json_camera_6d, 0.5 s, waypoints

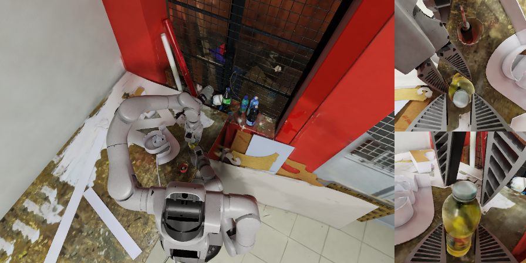R -20 100 1522, -26 -42 87, 93 -35 10, 53. L -21 50 1441, 0 47 88, -96 -26 13, 42. Camera 1529, 1 -47 -88
{"right": {"position": [-0.020, 0.100, 1.522], "rotation": [-0.266, -0.838, -0.477, 0.930, -0.354, 0.103], "gripper": 0.053}, "left": {"position": [-0.021, 0.050, 1.441], "rotation": [-0.289, 0.843, -0.455, -0.957, -0.256, 0.134], "gripper": 0.042}}

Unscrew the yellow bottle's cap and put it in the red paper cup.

{"right": {"position": [-0.020, 0.100, 1.522], "rotation": [-0.266, -0.838, -0.477, 0.930, -0.353, 0.103], "gripper": 0.046}, "left": {"position": [-0.024, 0.048, 1.446], "rotation": [-0.287, 0.846, -0.450, -0.958, -0.254, 0.133], "gripper": 0.000}}
